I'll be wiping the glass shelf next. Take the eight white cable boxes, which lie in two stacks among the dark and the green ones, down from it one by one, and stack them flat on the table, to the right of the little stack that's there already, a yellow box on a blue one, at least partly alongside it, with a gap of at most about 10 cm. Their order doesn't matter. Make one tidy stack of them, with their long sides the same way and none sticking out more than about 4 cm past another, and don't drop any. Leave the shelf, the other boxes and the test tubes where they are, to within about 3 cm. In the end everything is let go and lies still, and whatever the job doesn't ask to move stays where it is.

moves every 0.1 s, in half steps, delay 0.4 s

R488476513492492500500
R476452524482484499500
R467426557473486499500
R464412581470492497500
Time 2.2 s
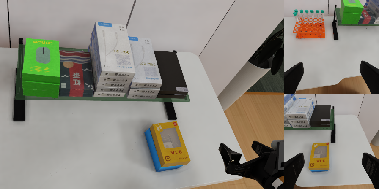C550 R604647338476546586597508523100 L461648297494554584599492512100

R459420607472504496500
R454428622474514495500
R440444626483522495500
R432452628489528495500
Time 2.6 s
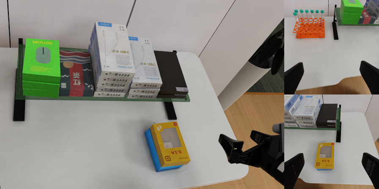C550 R599638345469557576595512529100 L461648297494554584599492512100

R417466620497528495500
R406474615501524496500
R390486599505520497500
R381492588507516496500
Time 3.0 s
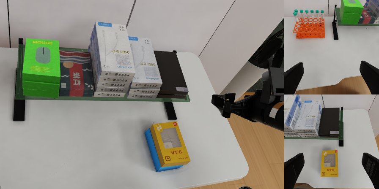C550 R588627365476567570597513521100 L461648297494554584599492512100

R369506570507510496500
R366510559509506496500
R363524542508502494500
R361532528506498493500
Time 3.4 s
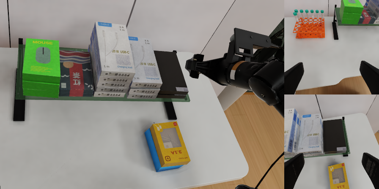C550 R570627382486569571599511509100 L461648297494554584599492512100

R366542511505494491500
R371548500503490490500
R390546491503490490500
R408542488501490490500
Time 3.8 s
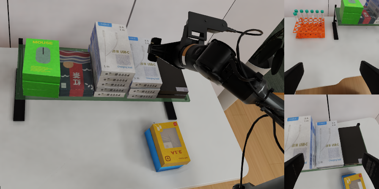C550 R549631389488567573599509509100 L461648297494554584599492512100

R448522493502494492500
R479504500
R499494504
R503490505
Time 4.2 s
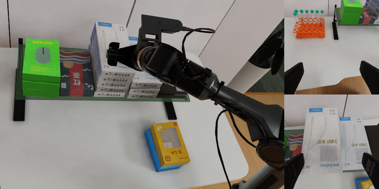C550 R526641388486569571599504516100 L461648297494554584599492512100

R505492506
R504492507
R503494505
R501496502
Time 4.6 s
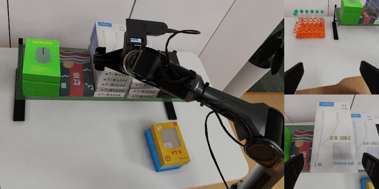C550 R523643387486569571598503517100 L461648297494554584599492512100

hold
hold
hold
hold
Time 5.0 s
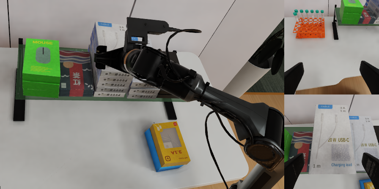C550 R524642388487568572599502517100 L461648297494554584599492512100

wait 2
R497518510503500503500
R495538517507500504500
R493550519507500504500
R492554514505498506500
R494548513
R497542512
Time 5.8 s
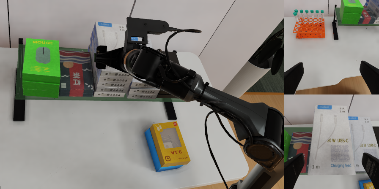C550 R524643389487567573599501517100 L461648297494554584599492512100

R498528508
R499516504
R499510502
R501508502
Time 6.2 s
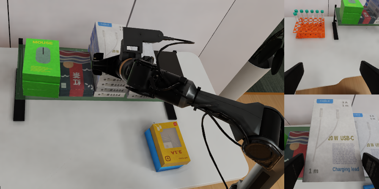C550 R523650390486565575599502517100 L461648297494554584599492512100

R501508502
R501508502
R499504502
hold
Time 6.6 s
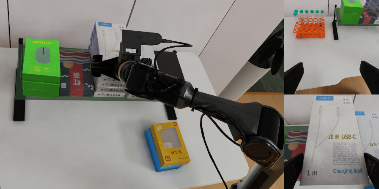C550 R523652391485565575599503517100 L461648297494554584599492512100

hold
hold
R500500500500500500470
R500500500498500499470
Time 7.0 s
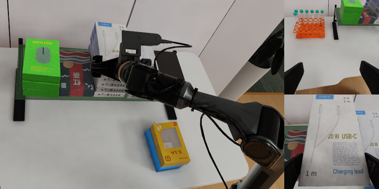C550 R523653391485565575598503517100 L461648297494554584599492512100

R502500501498500499483
R502500501501500498486
R500500500500500500486
R501500498500502500486
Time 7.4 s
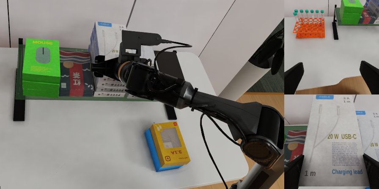C550 R523653391485565575598503517085 L461648297494554584599492512100

R511478499500498500490
R520454497
R556436495500490500490
R588422492499486502490
R625440492499482502490
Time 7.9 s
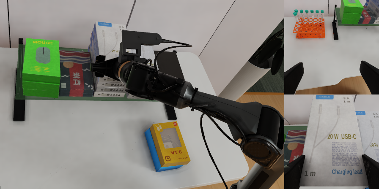C550 R523653391485565575598503518085 L461648297494554584599492512100

R643466489500480500490
R648498487500482500490
R646516486501486502490
R644526485501492504490
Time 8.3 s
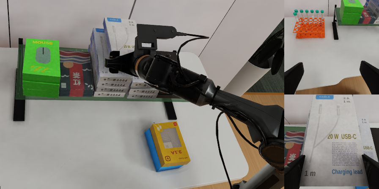C550 R536643391481566573597502523085 L461648297494554584599492512100

R641530487503496505490
R639536488503504503490
R636540489503508503490
R630554490503516503490
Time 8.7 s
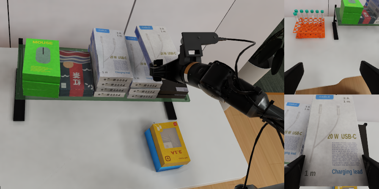C550 R559644389478567571596502529085 L461648297494554584599492512100

R623564492505520504490
R610582494505526504490
R605594497508528502490
R589606501508530502490
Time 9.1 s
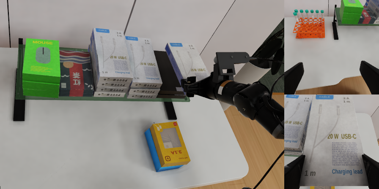C550 R585652387481568571597502524085 L461648297494554584599492512100

R580618502508528502490
R563628506508526502490
R554634507508522502490
R541626508510516501490
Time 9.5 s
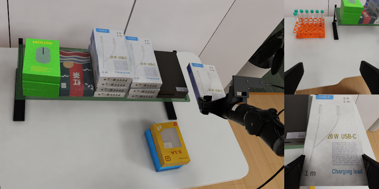C550 R606671385493569572600503507085 L461648297494554584599492512100

R531616509510512501490
R516590511511506499490
R507570510511504499490
R504552509511502499490
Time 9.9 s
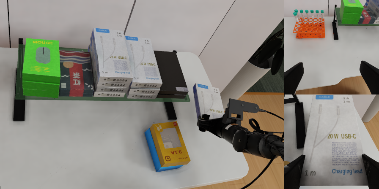C550 R616696384502570571600503494085 L461648297494554584599492512100

R504546507508502500490
R503526505506502500490
R502514501
R501510496
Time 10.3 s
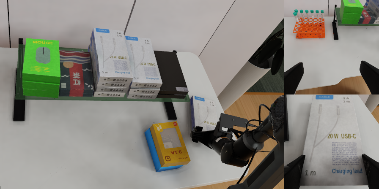C550 R618711385504568573600504492085 L461648297494554584599492512100

R502510494
R500510494
R500510494
R500510494
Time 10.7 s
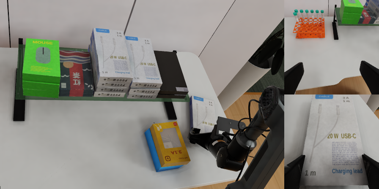C550 R618713386504565576600503492085 L461648297494554584599492512100

R500510494
R500506494
R500502494
R500504492496502501516
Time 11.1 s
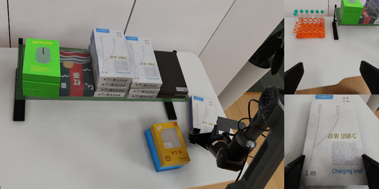C550 R618713386504565576600503492085 L461648297494554584599492512100

R500504492496502501516
R500504494498500501511
hold
hold
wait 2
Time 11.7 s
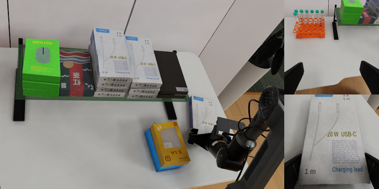C550 R618713385504566575600503492099 L461648297494554584599492512100

R498464501
R495430503
R469394499498490501500
R445380495494480500500
R415380492492468500500
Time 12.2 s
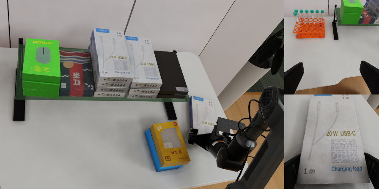C550 R619713386504566575600503491099 L461648297494554584599492512100

R399380496492462500500
R384386498492458500500
R376388497494454498500
R371392498494458498500
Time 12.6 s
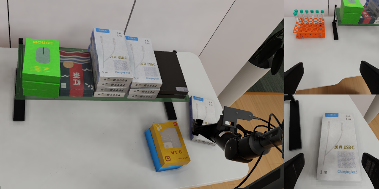C550 R612693386497566575600504500099 L461648297494554584599492512100

R370394498495462496500
R371394498496474499500
R373394499497482497500
R370398502497492497500
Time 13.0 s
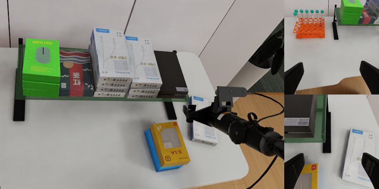C550 R592675386479568570597505524099 L461648297494554584599492512100

R368408503495498496500
R363426504495506496500
R358438503497514495500
R355464504497524495500
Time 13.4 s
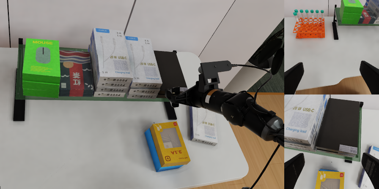C550 R569658386469569566593505537099 L461648297494554584599492512100

R355484504497530497500
R374504505497532497500
R393514504497532497500
R439510503499522498500
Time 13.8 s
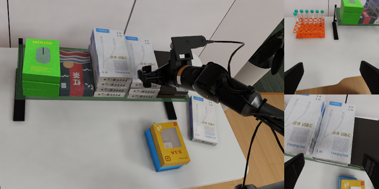C550 R544648387473571565594505534099 L461648297494554584599492512100

R477500502501512498500
R500492500502506499500
R506486502
R503486503
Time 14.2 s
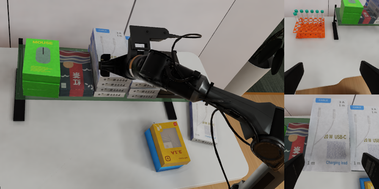C550 R523651388484573566598504519099 L461648297494554584599492512100

R503488503
R503490503
R502496501
hold
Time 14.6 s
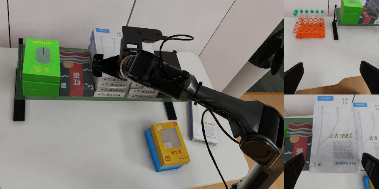C550 R523651388486573566598504517099 L461648297494554584599492512100

hold
hold
hold
R498512506500496500500
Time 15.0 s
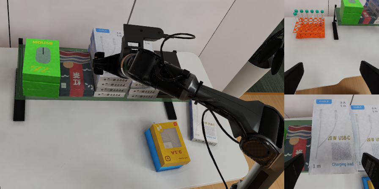C550 R524650389487573567599503516099 L461648297494554584599492512100

R496524515
R496538515
R496550515
R499550512
R499546512
R499530510
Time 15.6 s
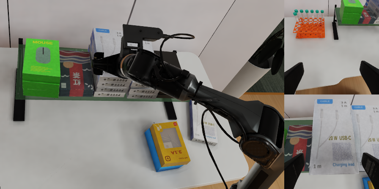C550 R523652389486573567598503517099 L461648297494554584599492512100

R500518506
R501510504
R501508502
R501508502
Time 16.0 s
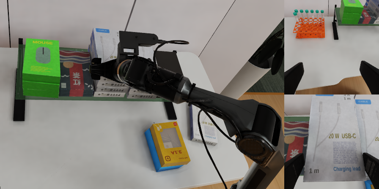C550 R523658391486573567598503518099 L461648297494554584599492512100

R501508502
R501506502
R501504502
hold
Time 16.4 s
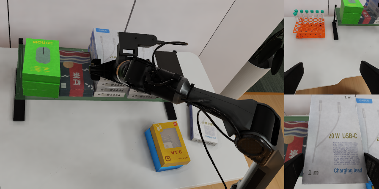C550 R522658391486573567598503518099 L461648297494554584599492512100

hold
hold
R500500500500498500471
R500500500500500500471
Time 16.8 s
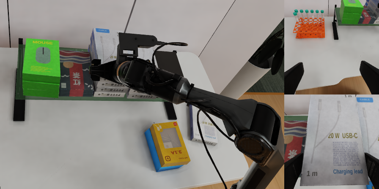C550 R523659391486573567598503518099 L461648297494554584599492512100

R500500500500500500482
R500500500500500500485
R500500500500500500486
R500500500500500500486
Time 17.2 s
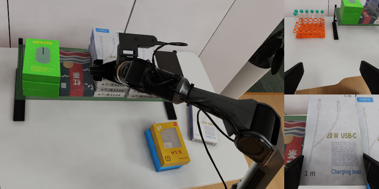C550 R523659391486573567598503518087 L461648297494554584599492512100

R509474498500498500490
R517450499500496500490
R557428496500490500490
R592412493499486502490
R632430490499482502490
R651458488498482499490
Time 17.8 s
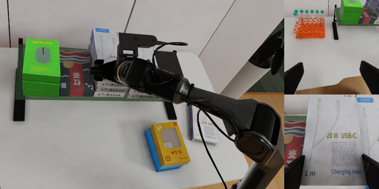C550 R523659391485573567598502519085 L461648297494554584599492512100

R654490484500484500490
R653508484499486502490
R650516485499494504490
R649518487501500504490
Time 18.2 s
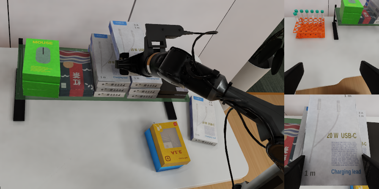C550 R543647390480573565596502527085 L461648297494554584599492512100

R646526486501508504490
R643534487503512503490
R636554489503520503490
R629568494505526504490
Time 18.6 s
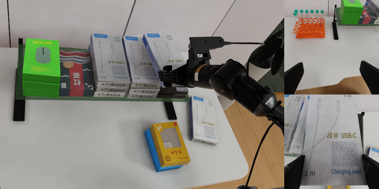C550 R571650388479575563596502529085 L461648297494554584599492512100

R616588496505530504490
R604600499505534504490
R587614502507532504490
R576626505508530502490
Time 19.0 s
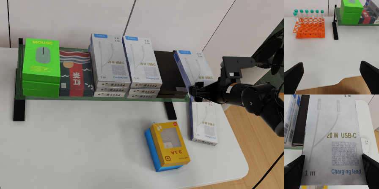C550 R596660386487576564598503518085 L461648297494554584599492512100

R556628508508522502490
R541624510508518502490
R526600512508512502490
R517578513508508500490
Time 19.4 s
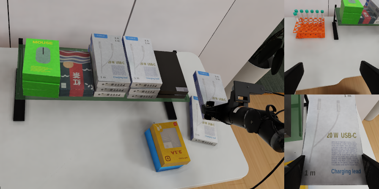C550 R612681384498576565600503500085 L461648297494554584599492512100

R511558513508504500490
R509550511508504500490
R505528510506504500490
R504510507506502500490
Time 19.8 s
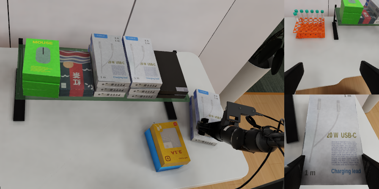C550 R618700383502576565600503493085 L461648297494554584599492512100

R504504501
hold
hold
hold
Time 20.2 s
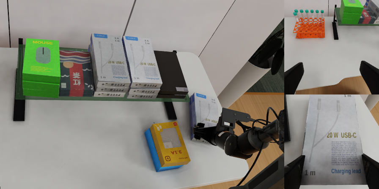C550 R618706385503574567600504492085 L461648297494554584599492512100

hold
hold
hold
R500504500
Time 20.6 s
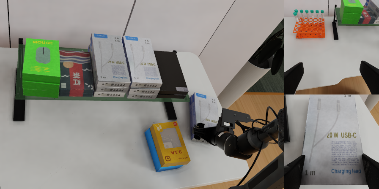C550 R618706385503574568600504492085 L461648297494554584599492512100

R500506500
R500504500498502499516
R500504500498500499516
R499502498498500499511
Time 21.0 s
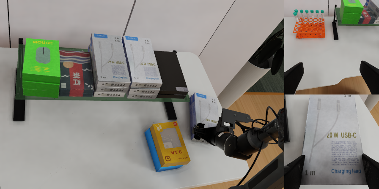C550 R619706385503574568600504492085 L461648297494554584599492512100

hold
hold
hold
R494472498
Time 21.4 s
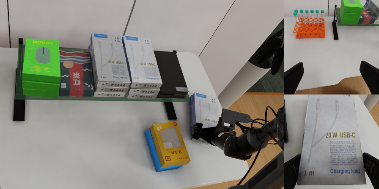C550 R619707385504573568600503491099 L461648297494554584599492512100

R490440499499498502500
R467406499500488500500
R446386501502480501500
R415390500502468501500
R397400497500460500500
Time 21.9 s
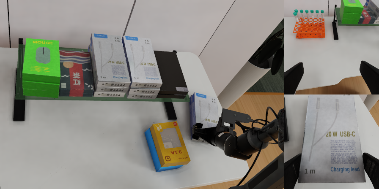C550 R619705384504574567600503491099 L461648297494554584599492512100

R381412493500458500500
R375416493502460501500
R371418494502472501500
R370418496504480499500
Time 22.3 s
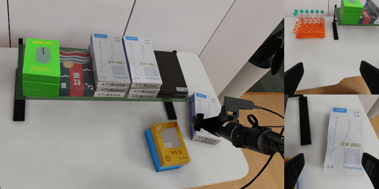C550 R606687384493574567600504507099 L461648297494554584599492512100

R371418498504494499500
R373418499506502500500
R375424499504512501500
R378428498504518501500
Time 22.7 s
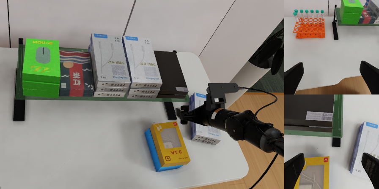C550 R584675381478575563596505527099 L461648297494554584599492512100

R394438499504522501500
R410444501504522499500
R449464504504516499500
R482478505504510499500
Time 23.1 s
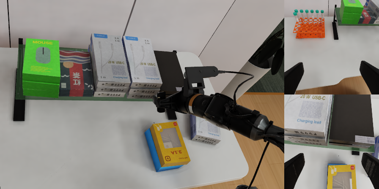C550 R562664381479574564596504526099 L461648297494554584599492512100

R500488506504506499500
R502488507
R502488509
R500488508
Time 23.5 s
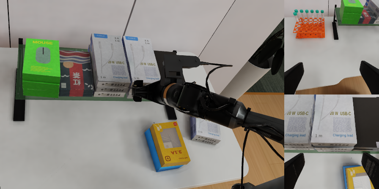C550 R550658380484573566598504519099 L461648297494554584599492512100

R500490508
R499494504
hold
hold
